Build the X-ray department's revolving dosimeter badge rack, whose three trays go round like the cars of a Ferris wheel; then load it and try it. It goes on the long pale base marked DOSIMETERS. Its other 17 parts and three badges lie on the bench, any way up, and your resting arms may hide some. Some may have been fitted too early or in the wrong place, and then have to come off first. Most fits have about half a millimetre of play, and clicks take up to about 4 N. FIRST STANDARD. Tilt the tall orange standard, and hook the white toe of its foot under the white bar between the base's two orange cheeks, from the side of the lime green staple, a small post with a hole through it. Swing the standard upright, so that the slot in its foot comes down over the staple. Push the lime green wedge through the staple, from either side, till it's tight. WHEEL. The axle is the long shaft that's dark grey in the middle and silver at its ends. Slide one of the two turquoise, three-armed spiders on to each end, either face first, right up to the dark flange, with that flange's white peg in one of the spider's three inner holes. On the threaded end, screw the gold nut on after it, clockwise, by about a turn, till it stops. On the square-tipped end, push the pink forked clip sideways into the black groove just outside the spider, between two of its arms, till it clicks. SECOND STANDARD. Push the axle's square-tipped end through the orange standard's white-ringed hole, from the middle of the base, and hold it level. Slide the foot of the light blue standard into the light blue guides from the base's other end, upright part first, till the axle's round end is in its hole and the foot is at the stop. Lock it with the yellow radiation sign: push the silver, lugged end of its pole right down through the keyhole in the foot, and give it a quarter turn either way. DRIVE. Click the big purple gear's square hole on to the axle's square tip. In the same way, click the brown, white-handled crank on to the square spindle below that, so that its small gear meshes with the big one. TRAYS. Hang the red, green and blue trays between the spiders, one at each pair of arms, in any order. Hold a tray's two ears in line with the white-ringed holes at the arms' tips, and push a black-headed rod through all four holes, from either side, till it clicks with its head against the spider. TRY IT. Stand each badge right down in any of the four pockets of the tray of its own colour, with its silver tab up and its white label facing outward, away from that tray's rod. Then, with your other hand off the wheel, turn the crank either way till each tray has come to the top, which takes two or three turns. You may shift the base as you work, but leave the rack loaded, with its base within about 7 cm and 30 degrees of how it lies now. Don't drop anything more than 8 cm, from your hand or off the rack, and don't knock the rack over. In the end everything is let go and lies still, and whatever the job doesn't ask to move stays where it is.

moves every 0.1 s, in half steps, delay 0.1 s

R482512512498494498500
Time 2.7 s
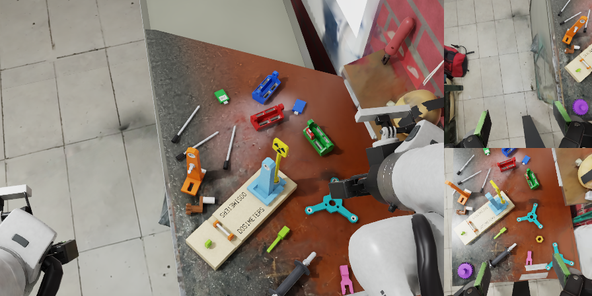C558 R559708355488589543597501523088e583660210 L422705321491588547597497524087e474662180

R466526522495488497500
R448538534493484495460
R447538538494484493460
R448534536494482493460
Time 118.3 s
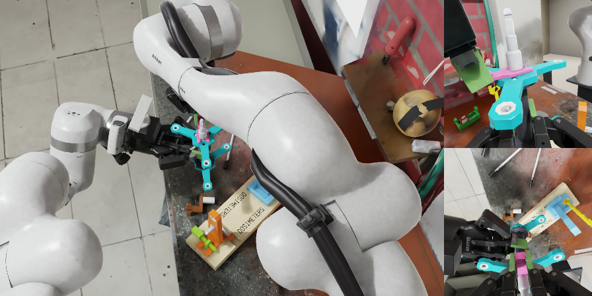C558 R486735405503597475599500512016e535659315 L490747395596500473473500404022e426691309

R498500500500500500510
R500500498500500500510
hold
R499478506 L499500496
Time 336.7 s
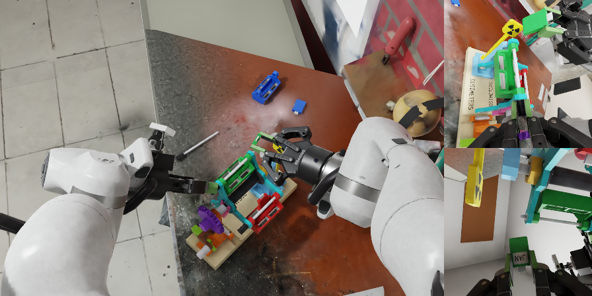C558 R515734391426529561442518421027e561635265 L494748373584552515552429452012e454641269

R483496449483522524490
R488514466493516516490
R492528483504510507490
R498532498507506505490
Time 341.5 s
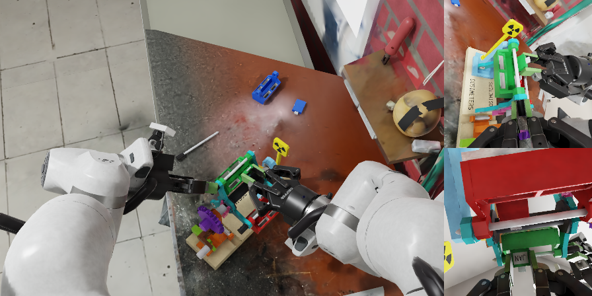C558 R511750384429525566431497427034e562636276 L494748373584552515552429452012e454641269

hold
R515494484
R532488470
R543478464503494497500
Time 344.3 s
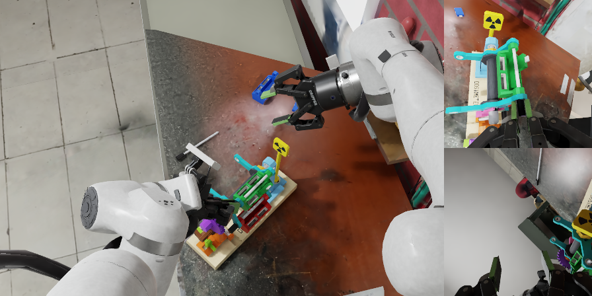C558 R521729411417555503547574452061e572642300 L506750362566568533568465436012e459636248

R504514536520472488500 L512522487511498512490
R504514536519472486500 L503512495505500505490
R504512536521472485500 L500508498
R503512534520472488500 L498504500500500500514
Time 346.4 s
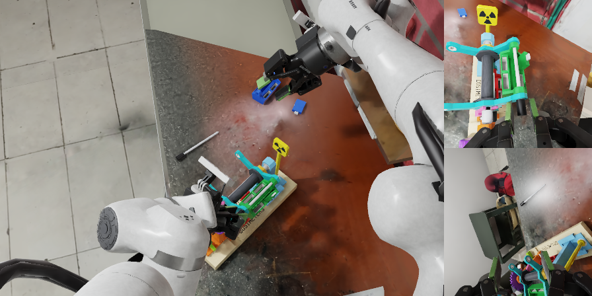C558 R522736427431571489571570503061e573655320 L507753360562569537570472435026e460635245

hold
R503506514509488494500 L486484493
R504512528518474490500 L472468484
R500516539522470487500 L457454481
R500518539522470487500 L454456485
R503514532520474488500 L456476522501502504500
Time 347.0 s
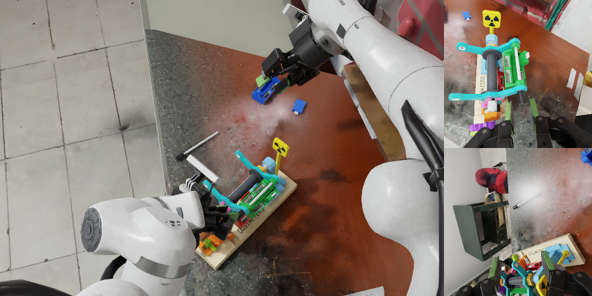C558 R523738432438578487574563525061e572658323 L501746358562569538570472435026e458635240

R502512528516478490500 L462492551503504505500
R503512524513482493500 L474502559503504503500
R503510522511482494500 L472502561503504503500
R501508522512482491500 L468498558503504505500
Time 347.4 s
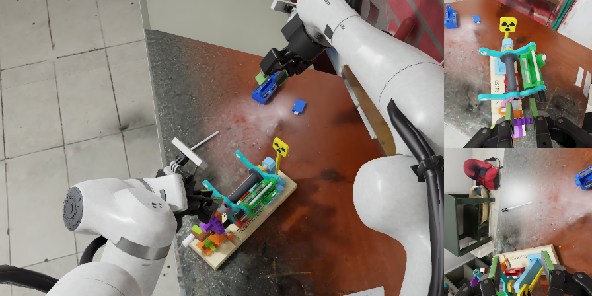C558 R524741438446583487572553544061e570663328 L493744367561569538569476432026e457635245

R501510524514482491500 L465498567503504505500
R501508516509488494500 L479502545
R501510514507488494500 L479502543502502502500
R501512516511482494500 L474498551503502503500
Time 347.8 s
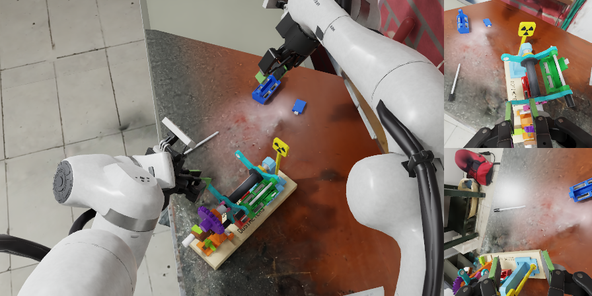C558 R524743441452587488569546556061e569666331 L487744377560570538569479430026e457637255

R498516521512480491500 L464498569503504505500
R499512515507488494500 L478502548
R503512514507488494500 L480512541503502503500
R503516512508480492500 L475522546505502505500
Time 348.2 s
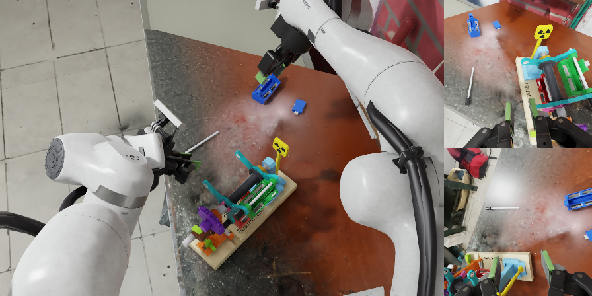C558 R524745444457590489564539566061e567669333 L482744387559571538568482429026e457639264

R501522514510478490500 L467530566505502505500
R496516511505488493500 L481520545
R502512510505488495500 L490528529502502502500
R504512509508482492500 L489542525505504503500
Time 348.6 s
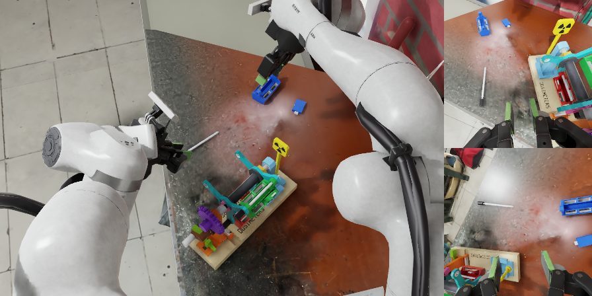C558 R525749446463592489558532575061e565673336 L477749396558571539567486427026e456643273

R499522513510478490500 L481566537505504505500
R496516511507486492500 L488544531
R501514512505488495500 L490536529503500503500
R505516513507482492500 L488542529505502503500
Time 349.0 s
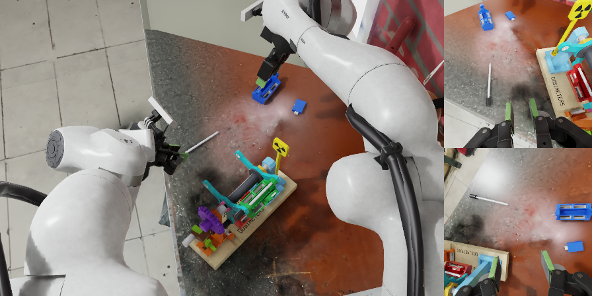C558 R525752448470595490550525583061e564675337 L474759402557572540566489425026e456648282

R501522512508478490500 L482568539505502503500
R496516509507486492500 L488546529
R500512510507488494500 L490534529503502503500
R505514513508482492500 L490542529503504505500
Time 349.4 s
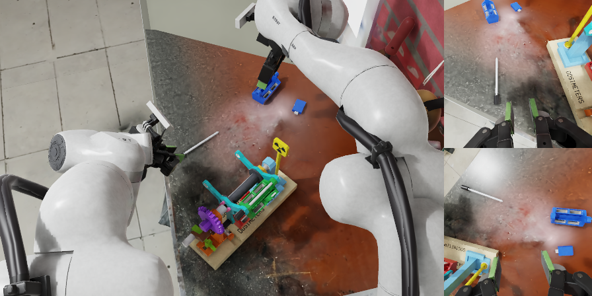C558 R525755450476597491541518589061e562678339 L471769407556572541565493424026e455654291

R499522515510478490500 L484568538503502505500
R494516511507486492500 L488548529
R498514511507486494500 L490534529505502503500
R505516513508480492500 L488542529505504503500
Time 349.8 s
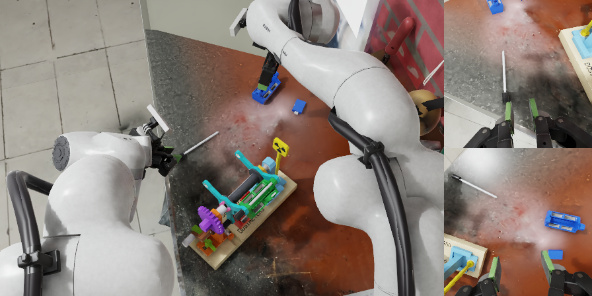C558 R525758452483598493530512595061e560680339 L468779413555573542563496423026e454661298

R501524514510478490500 L483564536505502503500
R498528517512474487500 L487558536505502503500
R500528520514470487500 L490536529
R503532522513468485500 L496516517
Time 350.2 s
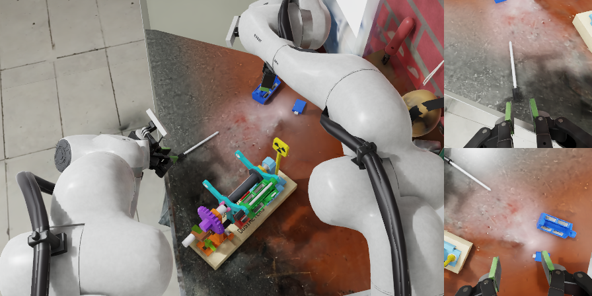C558 R526763456492600499512502599061e558682340 L465790419554573542562499422026e453668304

R501536522515468484500 L497508507
R501534522515468484500 L502498502
R500532520513468485500 L504498501
R502530520511468483500
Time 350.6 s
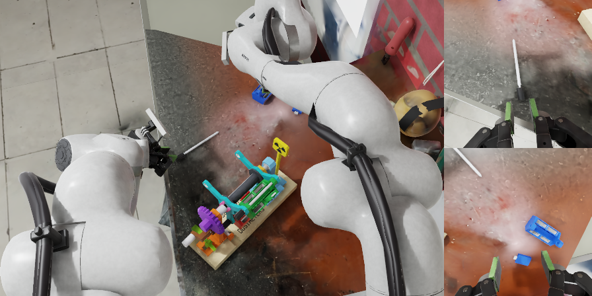C558 R526770460502600508488493599061e555684340 L464792419554573543562500422026e453670305

R501530522511468483500
R500532520510468481500
R502532520510468479500
R500532520508468480500
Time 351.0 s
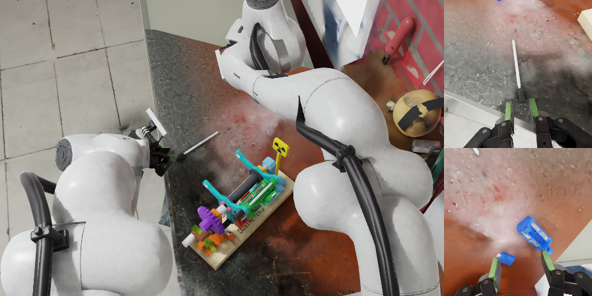C558 R527777464513598516464489593061e552686341 L465792419554573543562500422026e453670305

R500530520508468480500
R503530522508470480500
R501530522510470479500
R498530521508470480500
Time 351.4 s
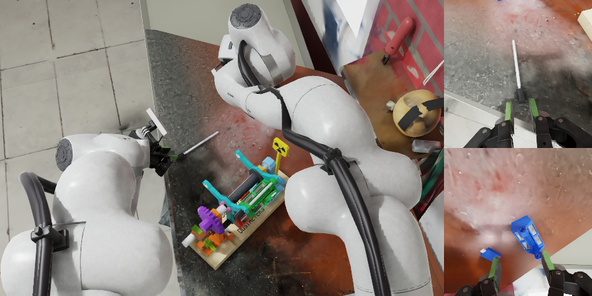C558 R527783468522594525442492581061e550690342 L465792419554573543562500422026e453670305

R500526518506472482500
R503516514505480487500
R501512512506484490500
R500512508504486491500
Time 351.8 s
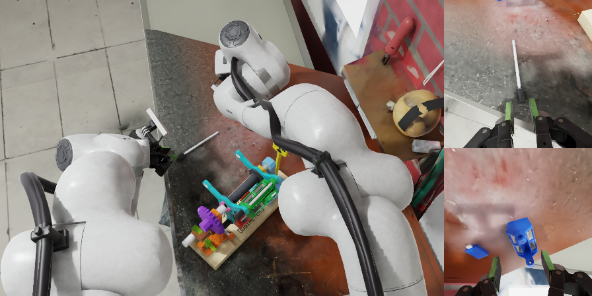C558 R527787471527590533430495571061e548693342 L465792419554573543562500422026e453670305

R498514509502486491500
R500514508502486491500
R498508509503490495500
R499508506503492493500
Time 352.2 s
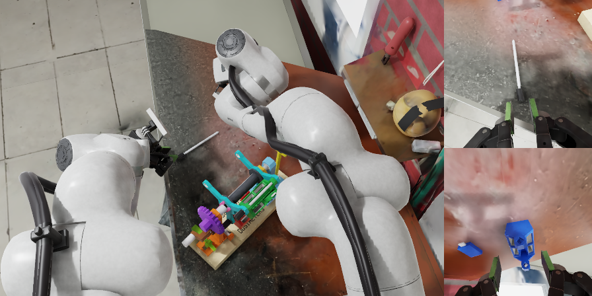C558 R527790473529588537424498564061e547694343 L465792419554573543562500422026e453670305

R499508506504488491500
R497508505503492495500
R498504502
hold
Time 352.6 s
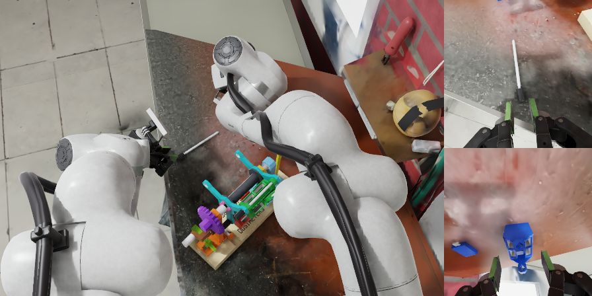C558 R528791474530587539421500561061e546695343 L465792419554573542562500422026e453670305

hold
R496500499
hold
hold
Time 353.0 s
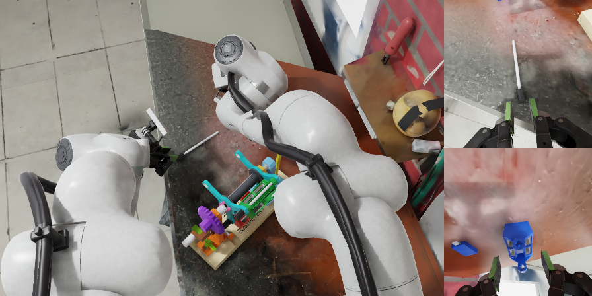C558 R527791474530587539421500561061e546696343 L465792419554573543562500422026e453670305

hold
R505514505 L507512505
R508524510502500498500 L514524509
R506524511 L513524512
R503516512 L509520514
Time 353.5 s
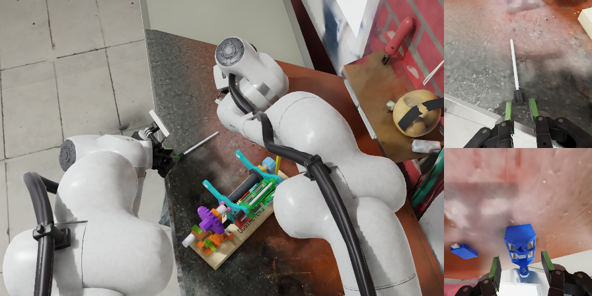C558 R529795475531587539421500561061e546698343 L467795420554573542562499422026e453672306

R504510509 L509514512
R506516509 L511518512
R506518509 L509518512
R502508508 L504508509
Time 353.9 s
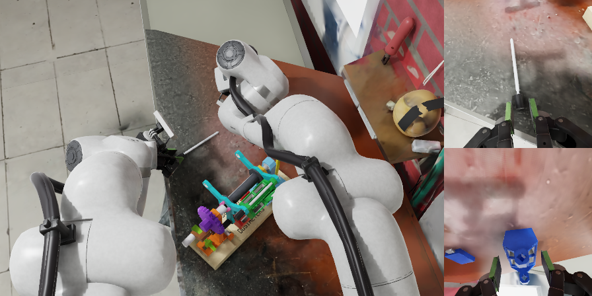C558 R529797476531586540421501561061e546701344 L469798422554573542562499422026e453674308

R502506508 L504506507
R503510505 L508510508
R504514507 L510514510
R503510505 L506512509
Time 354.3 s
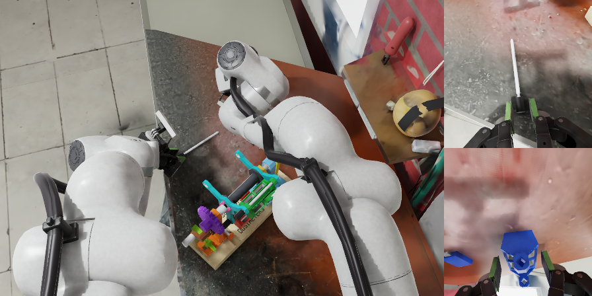C558 R530799477531586540421500561061e547704345 L470799423554573542562499422026e454676309

R501502504 L501504506
L499500504
R500500500500502500460 L498502502500500502474
R500500500500502500460 L500502502500500502473
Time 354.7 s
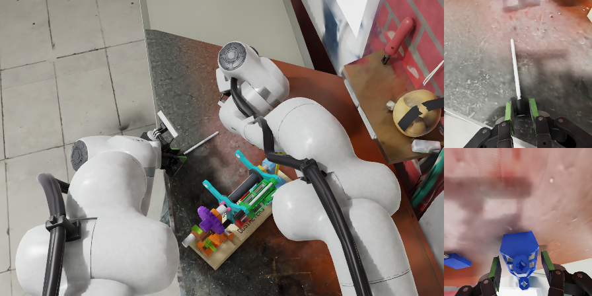C558 R530799477531586540421500561058e547705345 L470800423554573542562499422023e454677309

R498500500500500500460 L500502502500502500476
R498502500500500500460 L500502502500500500486
R500502500500500500460 L498502502500500500488
R500502500500500500460 L500502500500500500488
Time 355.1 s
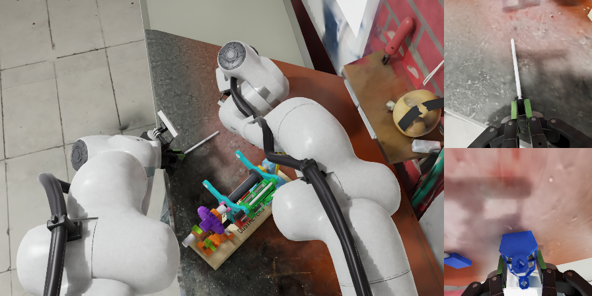C558 R530799478531586540421500561045e547705345 L470800423554573542562500422012e454677309

R500502500500500500460 L502502500500500500488
hold
R500478500 L500478498
R500456498 L500456498
R495448489499514506490 L491438477493500495490
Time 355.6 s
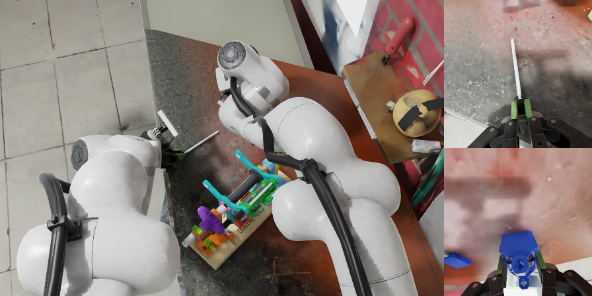C558 R530796478531586540421500561045e546703344 L470796424554573543562500422012e454675308

R491460477498526511490 L482440455488498490490
R489482476500526510490 L472454438485498489490
R487488478502522510490 L474456436487498486490
R491488479502522510490 L476460438485498487490
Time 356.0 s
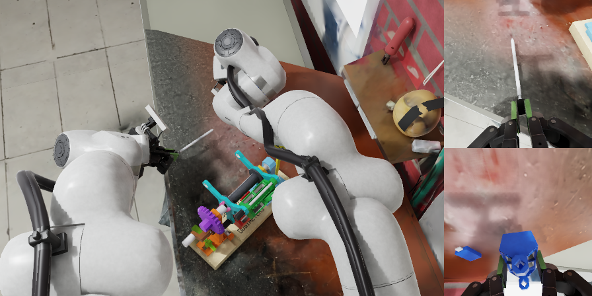C558 R527791474531589535433494574045e546698343 L466786414559572537563488423012e452666302

R493486479500524510490 L476460438485498487490
R491486479500524508490 L478460435485498487490
R489488480500522508490 L481460432485496487490
R495490487501512506490 L489474457492498492490
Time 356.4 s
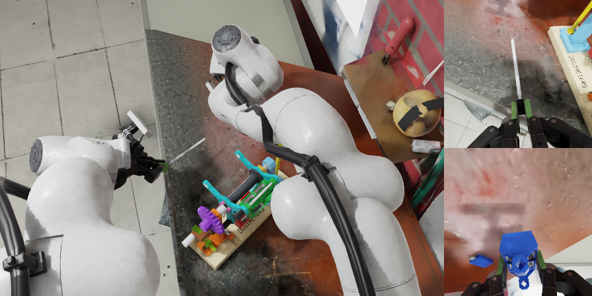C558 R525789470530591530448489584045e545695342 L461779402564570531564474427012e449659295

R497490486501514506490 L493474459492498492490
R494490483502520508490 L495474448488498490490
R489488480500522510490 L488464427485498487490
R495490487499514506490 L489470451492498492490
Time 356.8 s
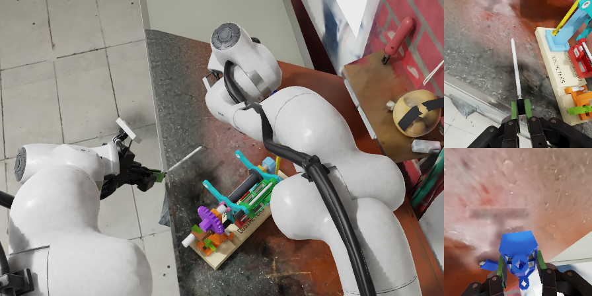C558 R523788467528592527459486590045e545693341 L459774392569567527563464431012e448654290

R497490486501514504490 L495478456492498492490
R494490483501520506490 L497476447488498490490
R489486478500522508490 L490462426485498487490
R495486485499514504490 L489470451492498492490
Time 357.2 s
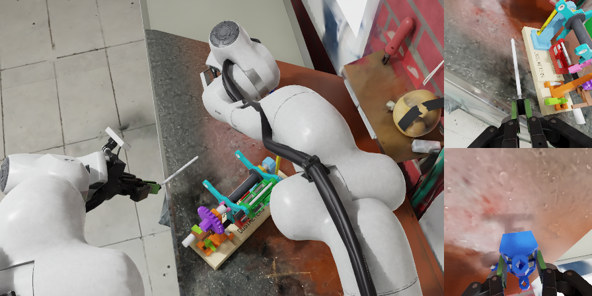C558 R522787464527593524472484595045e544691341 L458769381573564523561454435012e447650284

R497490488499514504490 L500480453492498492490
R492492483499520506490 L507480445488498490490
R489486480500524508490 L500468426485498487490
R495486487501514504490 L496472452492498492490
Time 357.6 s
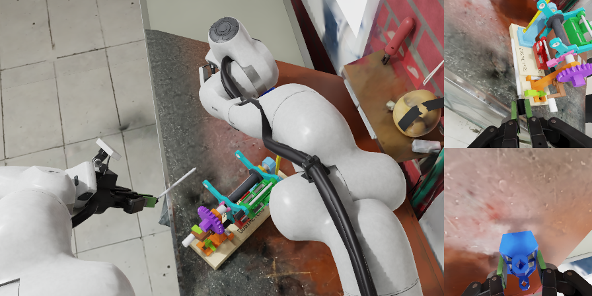C558 R520785461525595520486484598045e544689340 L458765371577561520559445441012e446646277

R497490486501514504490 L502480454492498492490
R494492483499520506490 L509480445488498490490
R489488480500524508490 L504470425485498487490
R495488485499514504490 L497476449492498492490
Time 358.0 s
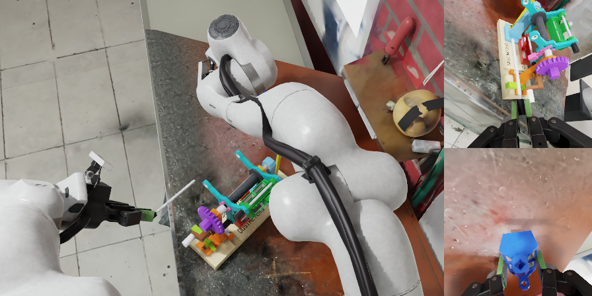C558 R518784458523596516500483599045e543687339 L458761360581556517555436446012e446643271

R494488481499518504490 L509480457492498490490
R490486473498530509490 L525476454487496488490
R485480468498536509490 L529478473490498492490
R485480467498538509490 L526488509
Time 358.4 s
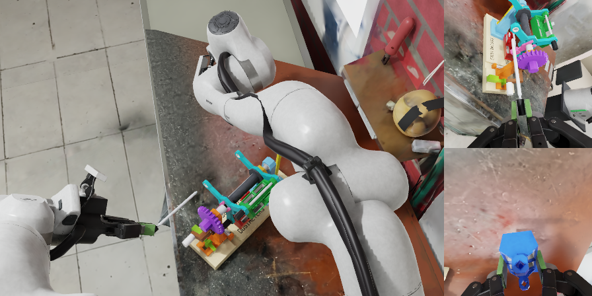C558 R516782453520597511520485597045e543685338 L461757352584552515552429452012e446641267

R485486468495538507490 L519500522
R485484468495536507490 L508502510
R485480470495536507490 L495496495
R485480468495536507490 L499494494
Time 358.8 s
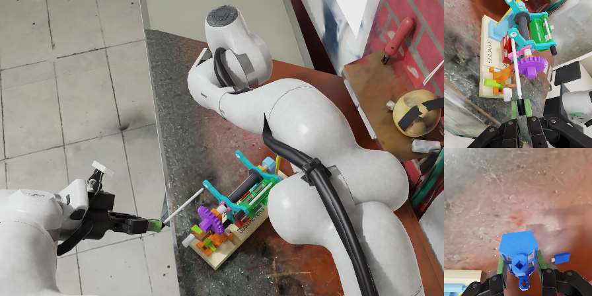C558 R512780447517599503546490588045e542682336 L463757355584552514552429452012e447641267

R486482466495536507490 L501496496
R485484468497536507490 L501498496
R485484468495536507490
R485482467495538507490
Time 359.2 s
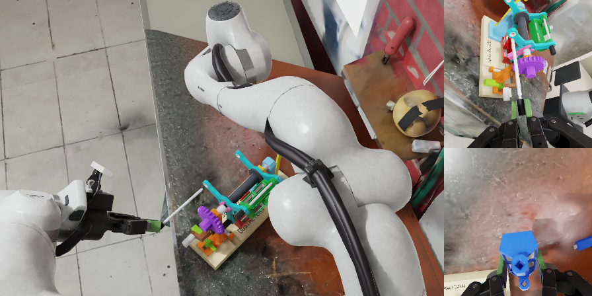C558 R508777441511599496569495573045e542679335 L464757355584552514552429452012e447641266

R487482468493538506490
R485482467493536504490
R483484467490536502490
R483482469490536502490
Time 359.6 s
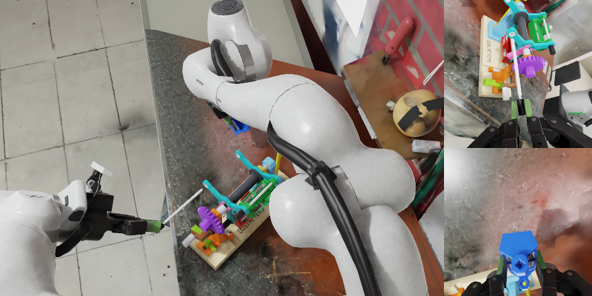C558 R505775434505599488586501551045e542677333 L464757355584552514552429452012e447640266

R485482468490536502490
R485480468493536504490
R485482467493536504490
R485482467490538502490
